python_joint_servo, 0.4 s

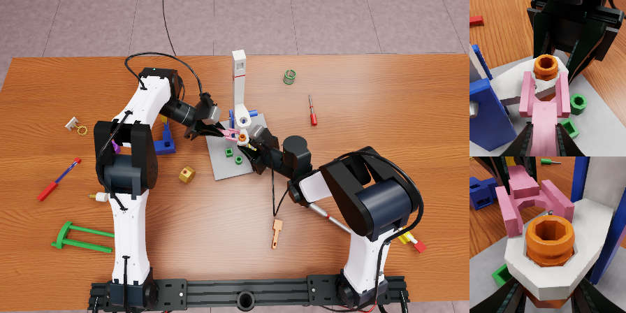R joints 23 121 39 61 -28 -9, 393 -5 61, 59 75 -31, 79 -62 -1, 30. L joints -6 144 119 -82 59 108, 416 63 100, -24 -84 -49, -96 26 2, 15. Camera 58 35 795, 37 -1 -93, -2 -100 1
right.servo_j([0.397, 2.114, 0.678, 1.073, -0.496, -0.158])
right.gripper.move(0.030)
left.servo_j([-0.101, 2.521, 2.072, -1.424, 1.026, 1.889])
left.gripper.move(0.015)

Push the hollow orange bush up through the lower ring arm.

right.servo_j([0.400, 2.113, 0.677, 1.072, -0.502, -0.157])
right.gripper.move(0.000)
left.servo_j([-0.133, 2.493, 2.026, -1.379, 1.047, 1.851])
left.gripper.move(0.000)
